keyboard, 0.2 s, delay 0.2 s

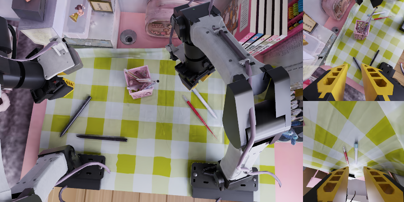R 136 714 214, 18 94 -29, 81 3 59, 30. L -204 575 180, 45 87 21, 44 -1 -90, 29. Camera 801, 0 98 21, 100 0 0

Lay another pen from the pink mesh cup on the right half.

R> f1
